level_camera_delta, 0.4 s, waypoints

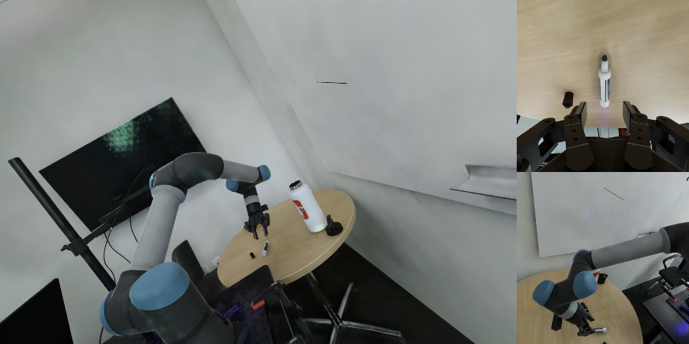R -261 478 1115, -15 76 -63, 97 1 -22, 44. Camera 546, -10 18 98, 87 50 0

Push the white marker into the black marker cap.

R497544484499498499501
